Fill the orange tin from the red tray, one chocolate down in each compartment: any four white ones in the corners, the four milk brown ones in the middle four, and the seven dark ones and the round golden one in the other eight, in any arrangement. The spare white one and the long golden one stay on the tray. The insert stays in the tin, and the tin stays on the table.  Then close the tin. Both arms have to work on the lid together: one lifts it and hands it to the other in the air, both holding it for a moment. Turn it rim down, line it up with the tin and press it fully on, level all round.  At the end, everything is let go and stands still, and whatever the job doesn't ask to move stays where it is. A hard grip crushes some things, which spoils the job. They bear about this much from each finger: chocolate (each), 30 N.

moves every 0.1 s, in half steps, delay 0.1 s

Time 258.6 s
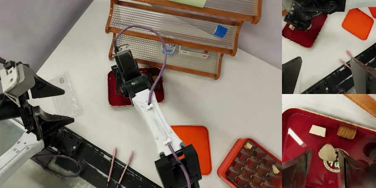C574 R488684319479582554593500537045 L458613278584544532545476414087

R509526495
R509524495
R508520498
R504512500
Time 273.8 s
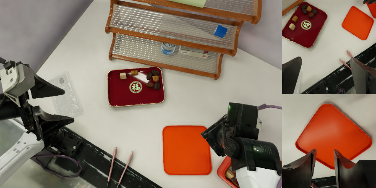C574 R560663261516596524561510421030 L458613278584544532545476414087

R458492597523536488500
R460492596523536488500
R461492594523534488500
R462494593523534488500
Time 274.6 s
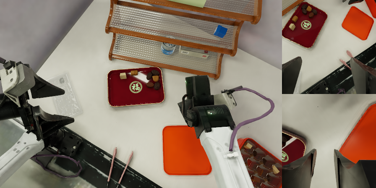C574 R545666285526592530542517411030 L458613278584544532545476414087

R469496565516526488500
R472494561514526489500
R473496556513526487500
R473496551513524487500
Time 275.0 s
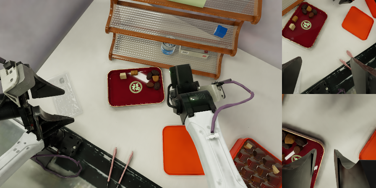C574 R539667295531589533534522409030 L458613278584544532545476414087

R473498549511522487500
R474498546511522487500
R477496544511522487500
R479498538511520487500
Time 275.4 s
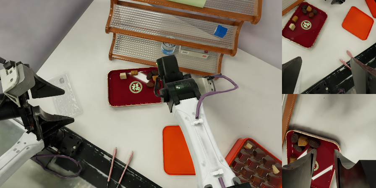C574 R533668303535587534527525407030 L458613278584544532545476414087

R479498536509518488500
R478498534508518486500
R480502533506516487500
R483506529506516487500
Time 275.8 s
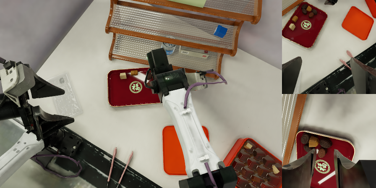C574 R529669310538586534521528406030 L458613278584544532545476414087

R484510524504514488500
R486512523504512488500
R486512520504510488500
R488512514504508488500
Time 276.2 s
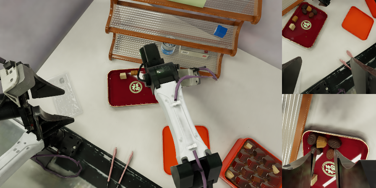C574 R525672316540585533516529406030 L458613278584544532545476414087

R490510511503506486500
R494502506504506488500
R497500507504504488500
R498500504504504488500
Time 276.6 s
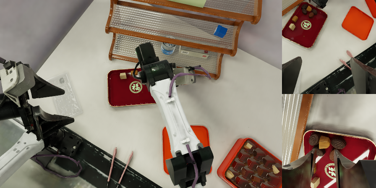C574 R523675318542585533515529406030 L458613278584544532545476414087

R496502509504504488500
R495506510504504488500
R493506509503504489500
R496504500503502489500
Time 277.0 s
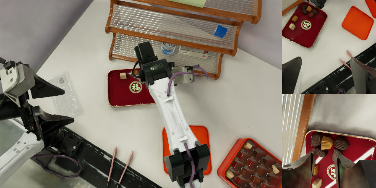C574 R523676319542585533515530406030 L458613278584544532545476414087

R499496498503502489500
R500492496503502489500
R500492496503502489500
R500492496503502489500
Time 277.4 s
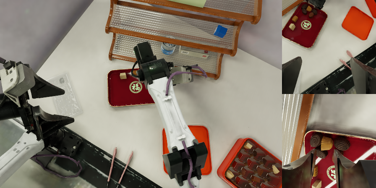C574 R522677320542585532515529405030 L458613278584544532545476414087

R499492498504502491500
R499492498504502491500
R500492500503502493500
R504494502
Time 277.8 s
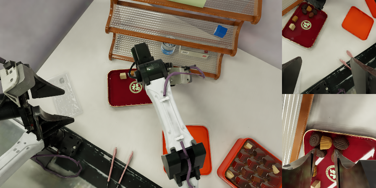C574 R522676319545583533516529406030 L458613278584544532545476414087

R507496503
R505504501
R503508498
R503508498
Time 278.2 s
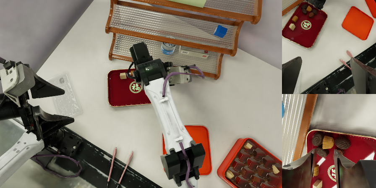C574 R522675320546582534515531406030 L458613278584544532545476414087

R503506498
R502504499
R502504499
R502504499
R502504499
R502504499
R502504499
R499504498
hold
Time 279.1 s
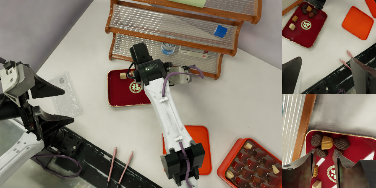C574 R522676319547582533515530406030 L458613278584544532545476414087

hold
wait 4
R499498503502492499505
R502498503501486497505
R502492503501476495500
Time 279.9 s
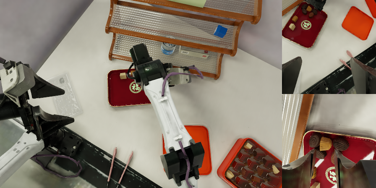C574 R522679318547582532516527405032 L458613278584544532545476414087

R499456514510470497500
R496442521514464496500
R494442525514460496500
R493444527516454495500
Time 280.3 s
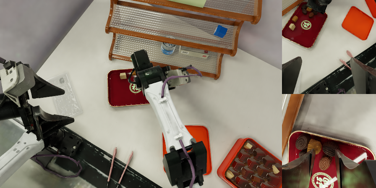C574 R523683316547582534529522407034 L458613278584544532545476414087

R493442527516452495500
R491442528517448494500
R490436534517446494500
R488438535519442493500
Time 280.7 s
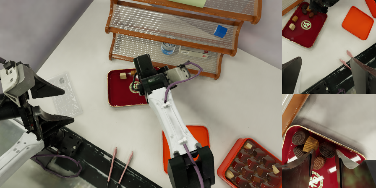C574 R523684315542580543549519415034 L458613278584544532545476414087

R488438535519440493500
R487440533519440493500
R487436536521438492500
R485434537522438494500
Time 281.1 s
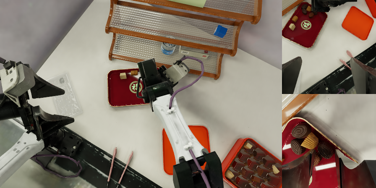C574 R523684315533578552570517431034 L458613278584544532545476414087

R484434535524436493500
R484434535524436493500
R484434535525436494500
R484434535526436493500
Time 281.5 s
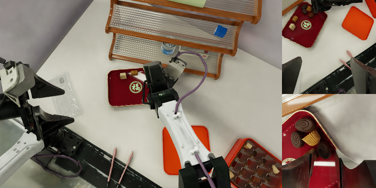C574 R522684316521577561587514453034 L458613278584544532545476414087

R485434533526436493500
R486434532526436493500
R486434532526436493500
R486434532529438494500
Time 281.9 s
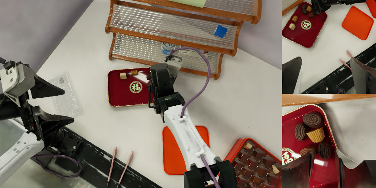C574 R522684316506575566597512479034 L458613278584544532545476414087

R487434529529440494500
R487434529526456496500
R490432530525470499500
R491432528523482500500
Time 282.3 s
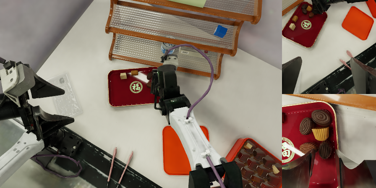C574 R521684316492573568600509502034 L458613278584544532545476414087

R493432527523488503500
R492434526521492504500
R494436525519494505500
R493440523518496506500
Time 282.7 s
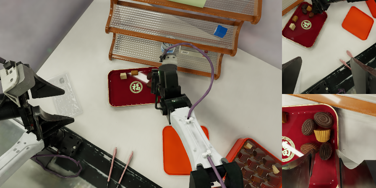C574 R521683317489571569599508507034 L458613278584544532545476414087

R494454518514496503500
R495478510507498503500
R496498505
R498508501
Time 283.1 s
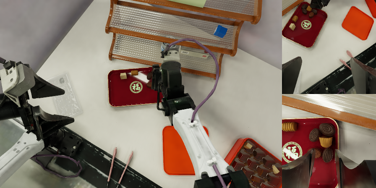C574 R521675319487565575599509509034 L458613278584544532545476414087

R500508500
R500508500
R500508500
R500506500
R500508500
R500506500
R500508500
R500508500
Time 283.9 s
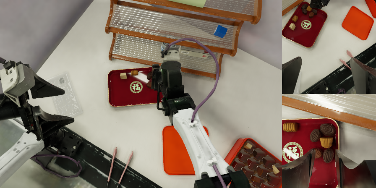C574 R520675319487565575599510509034 L458613278584544532545476414087

R501510497
R501512497
R501512497
R499512498
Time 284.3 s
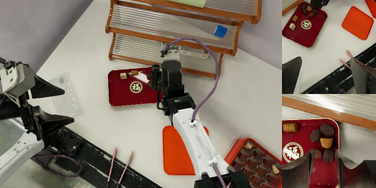C574 R520675319487565574599509509034 L458613278584544532545476414087

R499508498
hold
hold
hold
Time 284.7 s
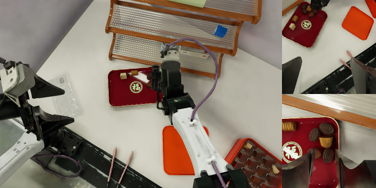C574 R520676319487566574599509509034 L458613278584544532545476414087

hold
R499508503
R499518505502496499500
R496528509
R495532515
R494530518
R492522519
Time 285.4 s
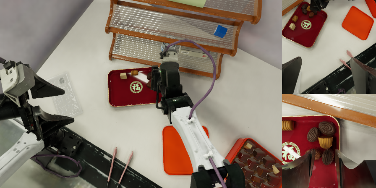C574 R520681319487568572599510509034 L458613278584544532545476414087

R492510521507498500500
R490500522510498501500
R489498525510498501500
R489496521509498499500
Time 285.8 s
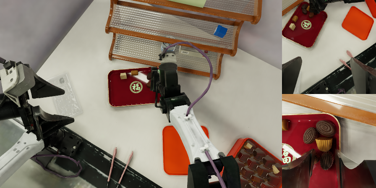C574 R520685320487568572599510509034 L458613278584544532545476414087

R491498520507498500500
R492500519507498500500
R494496518507498500500
R495494515507498500500
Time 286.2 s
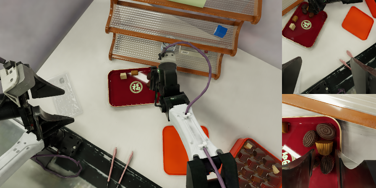C574 R519686322486568572599510509034 L458613278584544532545476414087

R496492512507498500500
R495490510506498499500
R495492510506498499500
R495492510
R496492509
R498494508
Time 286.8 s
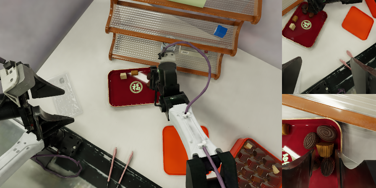C574 R519686323486567573599510510034 L458613278584544532545476414087

R498496504
hold
hold
hold
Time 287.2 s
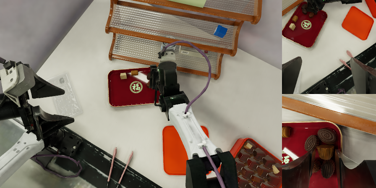C574 R519685324486566574599510510034 L458613278584544532545476414087

hold
R499502498498500501486
R499502498498500501486
R499502498498500501490
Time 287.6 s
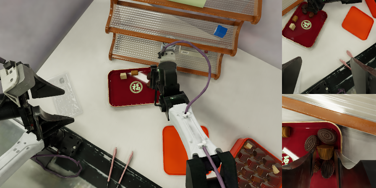C574 R519685324486566574599510510029 L458613278584544532545476414087

R499502498498500501495
R499500498500500500495
R499502498498500501495
R499502498498500501505
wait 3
R503490498
R503480498
R506468499
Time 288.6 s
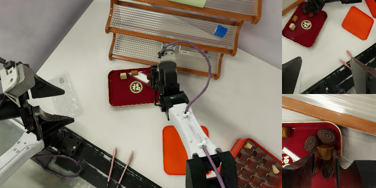C574 R519685324486566574599510510026 L458613278584544532545476414087

R506458499
R506436499
R507416500
R512396493
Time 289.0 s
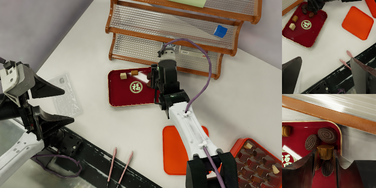C574 R519684323486568572599509510026 L458613278584544532545476414087

R520380486507502500500
R531380470507502500500
R540390462507502500500
R547410453504500500500
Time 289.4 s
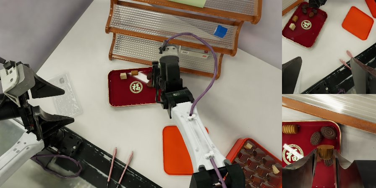C574 R520671321486568572599510510026 L458613278584544532545476414087

R557438443499500498500
R565468426491500496500
R567484418488498496500
R567492410487498494500
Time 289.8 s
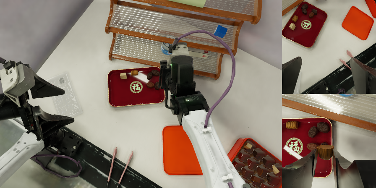C574 R526665316487568572599509509026 L458613278584544532545476414087

R569490409490496495500
R567490410490496495500
R567492410490496495500
R567494410490496495500
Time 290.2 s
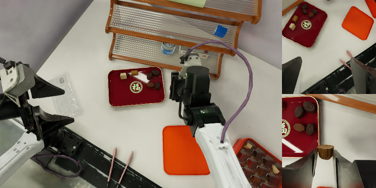C574 R536665305489572568599508509026 L458613278584544532545476414087

R565498407490496495500
R564500405488496496500
R564500405488494496500
R563500406488494496500
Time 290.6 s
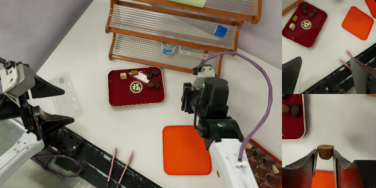C574 R546664294490576564600506508026 L458613278584544532545476414087

R561504403488494496500
R560504401485494495500
R557504400486494497500
R557504400486494497500
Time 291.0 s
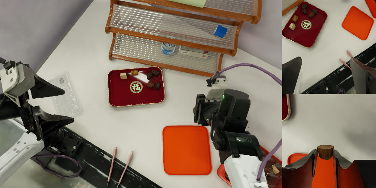C574 R556664283492579561600504507026 L458613278584544532545476414087

R556508399486494497500
R553508398485492498500
R551508399485492498500
R550508397485492498500
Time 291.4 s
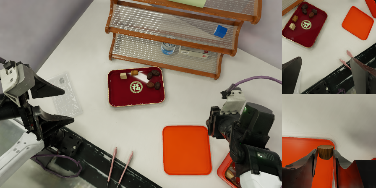C574 R567663272495582557600502507026 L458613278584544532545476414087

R546510395483492499500
R544508394483490499500
R542510395484490500500
R539510395484490500500
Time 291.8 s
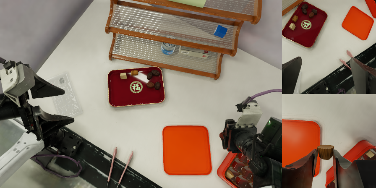C574 R577662260498585552600499506026 L458613278584544532545476414087

R536512397482490501500
R517512420486490504500
R511512428489490504500
R506508436490490503500
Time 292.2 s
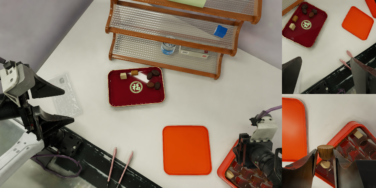C574 R586662249499588547600497506026 L458613278584544532545476414087

R508506437491492505500
R506504445493494504500
R500508453496494505500
R496510463498494504500
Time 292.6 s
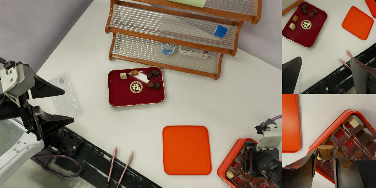C574 R590663243499590544600497508026 L458613278584544532545476414087

R494512466499494505500
R491514466499496505500
R488516465497496507500
R486520464497496507500
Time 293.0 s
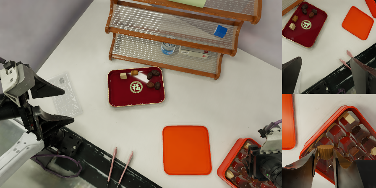C574 R593663241500590543600496509026 L458613278584544532545476414087

R487520466497496507500
R484518470498496508500
R483512475498496508500
R480510479498498508500
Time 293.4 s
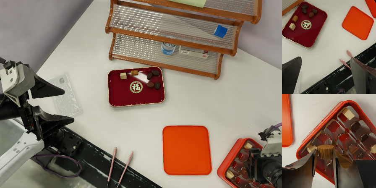C574 R594665239500590543599496510026 L458613278584544532545476414087

R479510480498498508500
R477510481498498508500
R477510481498498508500
R480510482498498508500
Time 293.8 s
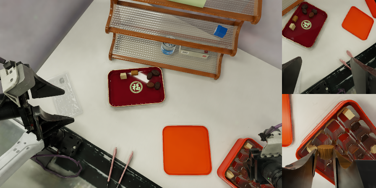C574 R593665238499591542599496510026 L458613278584544532545476414087

R485506486
R491502493
R496500498
hold
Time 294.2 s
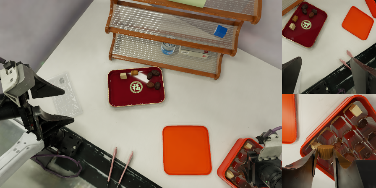C574 R591666236496591542599500511026 L458613278584544532545476414087

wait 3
R503506501502502499500
R502512499
R504516500502504499500
R508514505
